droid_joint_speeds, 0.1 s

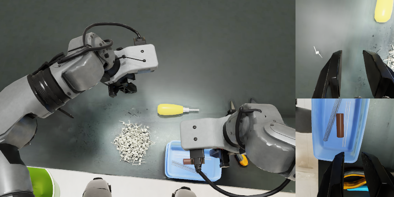R joints -98 -79 87 -39 48 54 52, 205 -130 76, -4 18 -98, 99 12 -2, 22. L joints -82 40 -62 10 -26 62 -61, 331 42 59, 8 -39 -92, -97 -23 1, 27. Camera 86 -12 633, 35 3 -94, 9 -100 0

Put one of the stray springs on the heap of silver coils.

[0.57, -0.10, -0.04, 1.52, -0.04, -1.84, 0.57, 0.67, 0.13, -0.01, -0.06, 0.46, 0.13, -0.48, -0.06, 0.72]
